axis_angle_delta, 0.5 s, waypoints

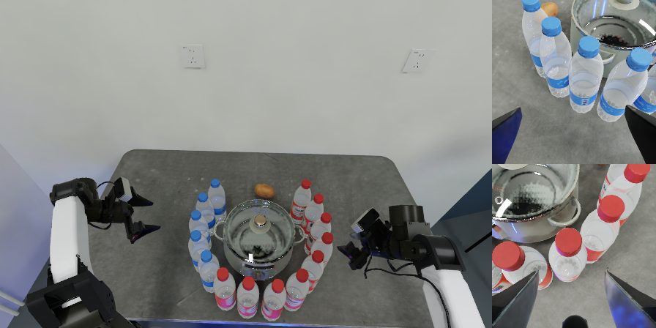R 253 -234 261, 45 41 -79, 68 -73 1, 54. L 306 316 257, 38 -66 -65, -86 -50 1, 88. Camera -89 26 890, 70 3 -71, 6 -100 1

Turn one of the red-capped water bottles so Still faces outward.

right position: -6.3 9.6 -0.9; rotation: -0.13 0.35 -0.93 51.5
left position: 0.0 0.0 0.0
